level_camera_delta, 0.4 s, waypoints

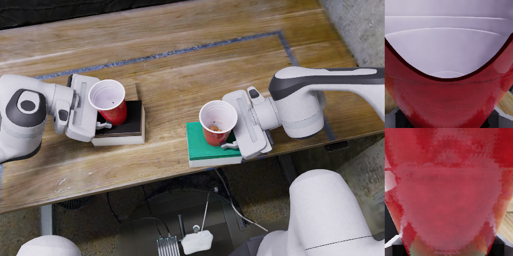R 79 774 387, -91 34 -23, -24 0 97, 68. L -249 776 454, 86 51 3, 5 -1 -100, 66. Camera 882, 0 89 46, 100 0 0

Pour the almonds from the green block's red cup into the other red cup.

R501467500500501500496 L503469499501498499496
